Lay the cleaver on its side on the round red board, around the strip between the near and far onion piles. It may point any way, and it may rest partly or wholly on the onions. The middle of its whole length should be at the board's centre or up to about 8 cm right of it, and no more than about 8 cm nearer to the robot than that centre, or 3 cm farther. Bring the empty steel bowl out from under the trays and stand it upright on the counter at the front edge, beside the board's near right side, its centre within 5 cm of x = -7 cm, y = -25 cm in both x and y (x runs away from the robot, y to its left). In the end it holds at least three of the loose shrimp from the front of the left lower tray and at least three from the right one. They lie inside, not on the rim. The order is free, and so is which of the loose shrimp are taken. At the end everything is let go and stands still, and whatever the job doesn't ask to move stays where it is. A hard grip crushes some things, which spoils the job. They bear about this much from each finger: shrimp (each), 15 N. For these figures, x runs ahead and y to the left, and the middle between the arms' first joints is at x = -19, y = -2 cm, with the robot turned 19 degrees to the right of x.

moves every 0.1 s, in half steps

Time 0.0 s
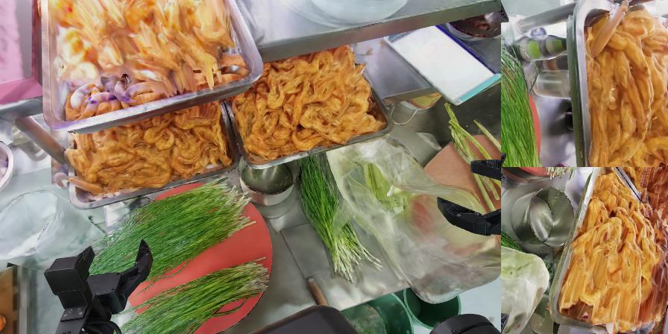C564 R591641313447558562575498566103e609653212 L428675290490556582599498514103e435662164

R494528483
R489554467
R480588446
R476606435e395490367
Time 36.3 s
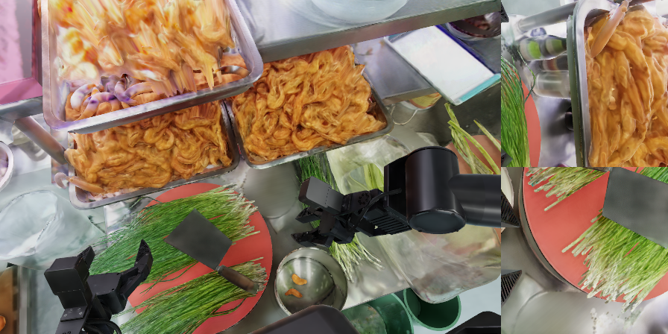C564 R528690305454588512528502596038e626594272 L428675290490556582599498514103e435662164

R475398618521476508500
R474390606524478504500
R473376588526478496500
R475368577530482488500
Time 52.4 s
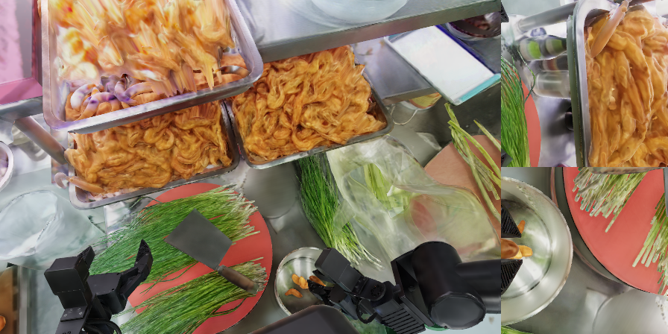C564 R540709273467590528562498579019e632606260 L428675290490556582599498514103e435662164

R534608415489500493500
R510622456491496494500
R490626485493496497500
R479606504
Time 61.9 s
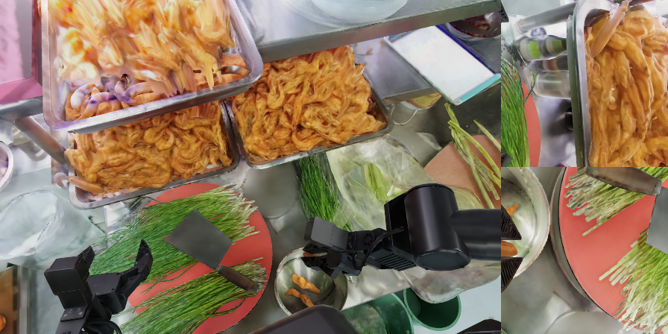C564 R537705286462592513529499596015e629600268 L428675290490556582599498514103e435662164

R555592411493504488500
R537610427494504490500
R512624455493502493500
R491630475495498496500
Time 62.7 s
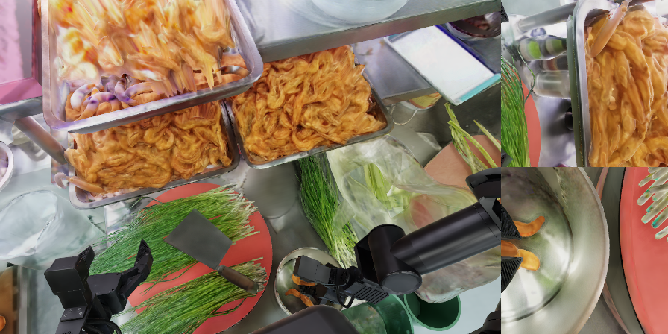C564 R537742275467594510530500595016e611614287 L428675290490556582599498514103e435662164

R490534499
R505516504
R500500500500500500500
R500500500500500500500
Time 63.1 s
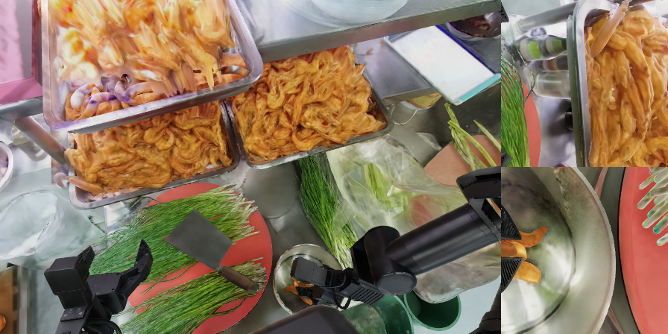C564 R536744275467594510530501595016e609616288 L428675290490556582599498514103e435662164

R500502504
R502504503
R498500501
hold
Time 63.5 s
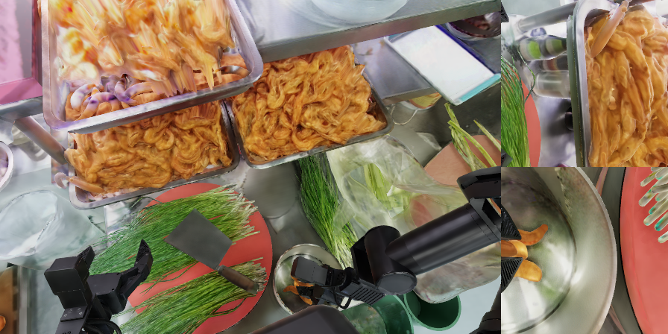C564 R536744275467594510531500595016e609616288 L428675290490556582599498514103e435662164

R498498501500500500519
R498496501500500500519
R508464497500500500515
R518434495500500500506
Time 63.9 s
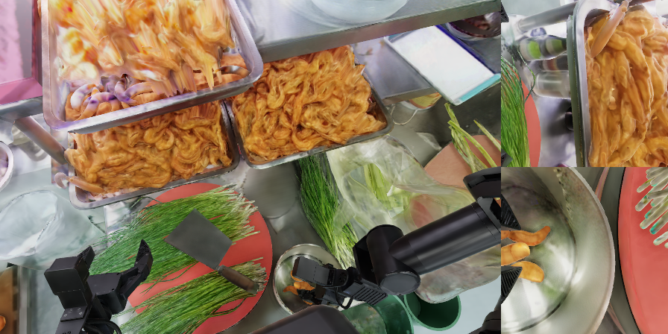C564 R538740274467594510530501595033e612613285 L428675290490556582599498514103e435662164

R526398496
R531374497
R507364522504500507500
R479364549506500510500
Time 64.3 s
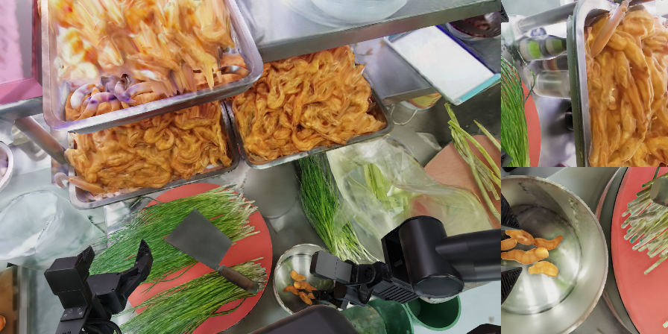C564 R543716273467594508529502596033e628602269 L428675290490556582599498514103e435662164

R447384581509498514500
R422404601511496517500
R419422608511492514500
R417432604509492514500
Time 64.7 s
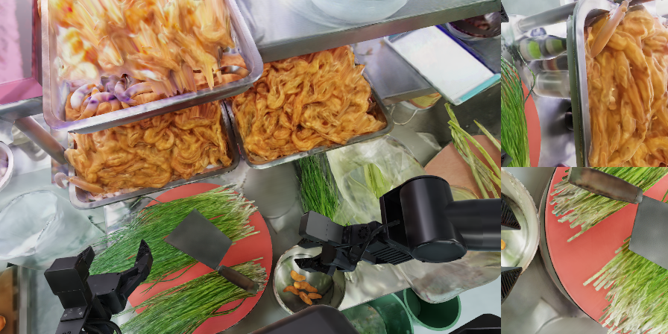C564 R528698291457590510526502597033e626596272 L428675290490556582599498514103e435662164

R414432599509492514500
R410430594510492515500
R407424582511490517500
R405422571513488518500
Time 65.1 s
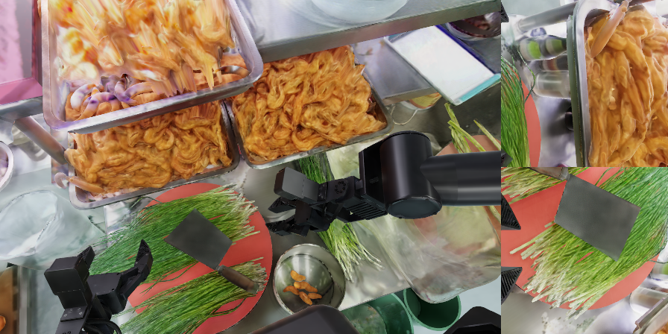C564 R510683308446583512519499598033e616588283 L428675290490556582599498514103e435662164

R399414554517486520500
R397410539517484520500
R396408526518484522500
R393406522521482522500e462488526
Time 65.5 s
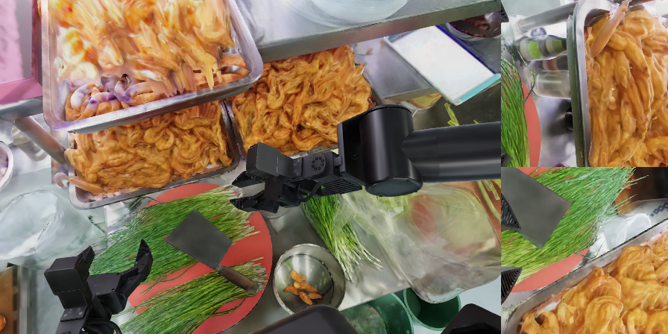C564 R488665315433572515509488599033e608583290 L428675290490556582599498514103e435662164

R397426532520482520500
R397444543516484521500
R403470556513488518500
R406482564514488515500
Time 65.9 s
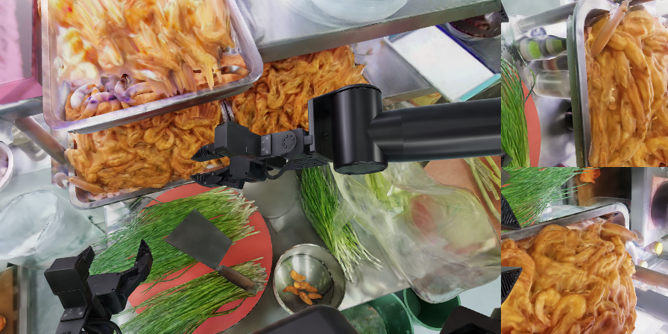C564 R468654325421560515501477597033e597583297 L428675290490556582599498514103e435662164

R424494555509490511500
R439496546508494509500
R468500525505496504500
R490502506
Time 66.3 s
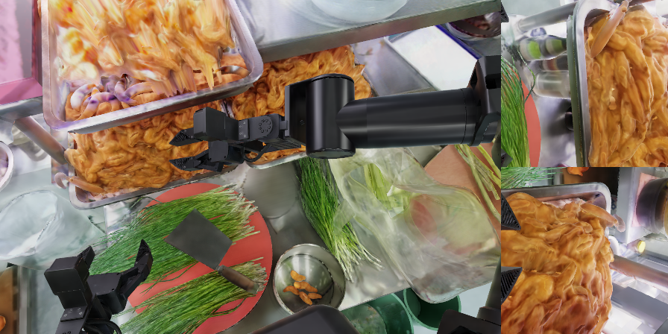C564 R458653332418555514498472596033e588586301 L428675290490556582599498514103e435662164

hold
hold
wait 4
R476514503
R452530507500502500500
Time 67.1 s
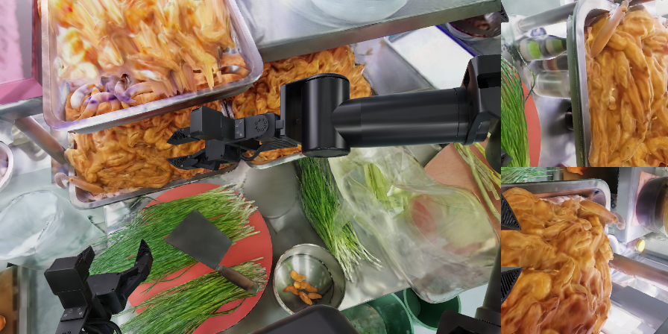C564 R455655333418555515498472596033e585587302 L428675290490556582599498514103e435662164

R442542506
R445544506498502501500
R462536507
R478530502
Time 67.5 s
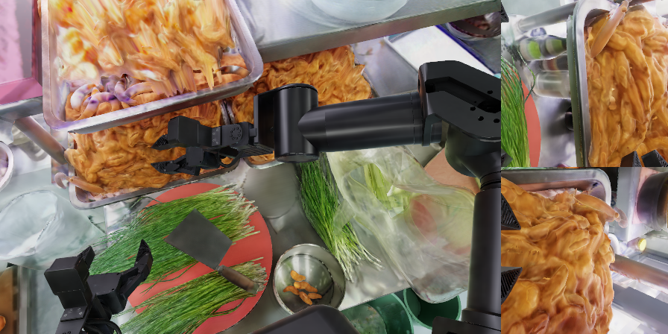C564 R445662335418555515499472596033e575591305 L428675290490556582599498514103e435662164

R486526504
R488528503
R492520503500502500495
R498510501500502500495
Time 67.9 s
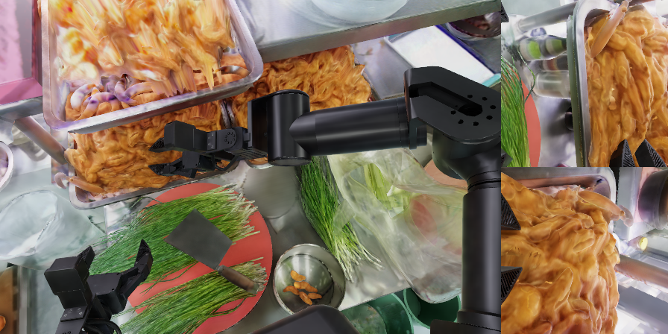C564 R443666335418555515499472596032e572594305 L428675290490556582599498514103e435662164

R502504499499500498491
R503502501499500498491
R501502502500500500491
R501502502500500500491
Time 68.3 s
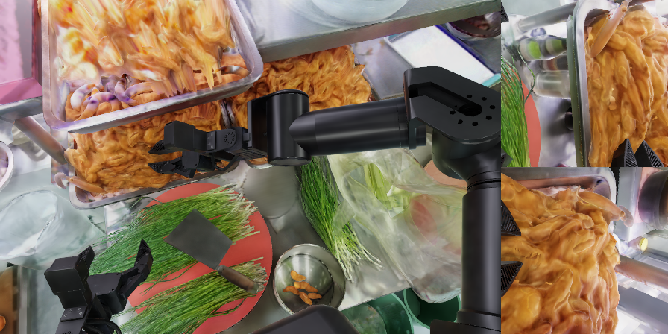C564 R443666335418555515499472596022e572594305 L428675290490556582599498514103e435662164

R503502501500500500491
R503502501500500500491
R501502502502500499491
R501502502502500499495
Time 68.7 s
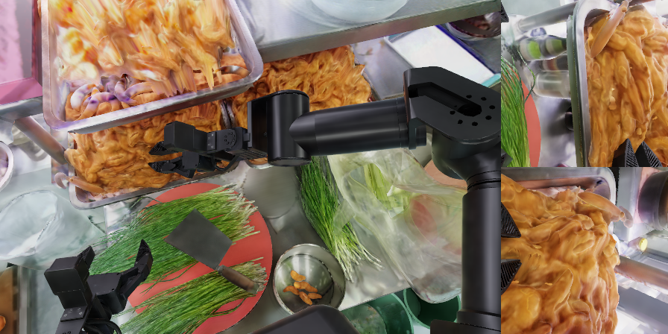C564 R443666335418555515499472596019e572594305 L428675290490556582599498514103e435662164

R501502502500500500495
R505484497500500500495
R509466492500500500506
R522446491
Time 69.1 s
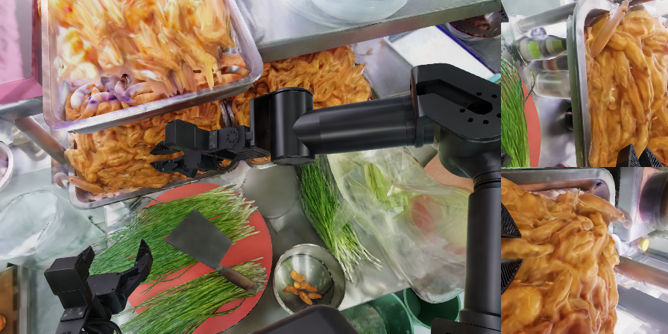C564 R445663334418555515499473596019e575592305 L428675290490556582599498514103e435662164

R530438488
R535442492
R532450491
R516470495
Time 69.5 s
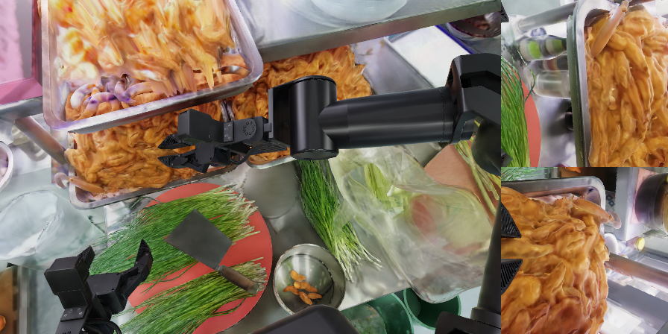C564 R452654333418555515499472596019e582586303 L428675290490556582599498514103e435662164

R502486496
R497494495
R495494496
R496494498
R496494498
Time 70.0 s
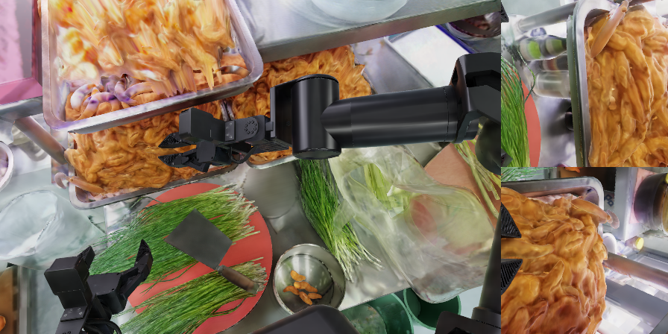C564 R452653332418555515499472596019e583586303 L428675290490556582599498514103e435662164

R496496498
R498498497
R499498498
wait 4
R527502479497504495500
R554506459492508491500
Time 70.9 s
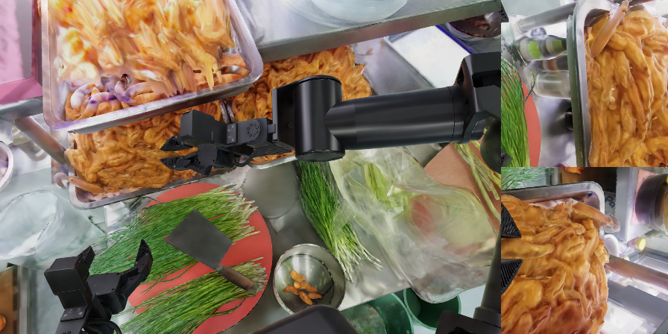C564 R455653329419557516500474597019e586585301 L428675290490556582599498514103e435662164

R585512440489510486500
R605518427487512482500
R613536436484512482500
R616552451484514482500
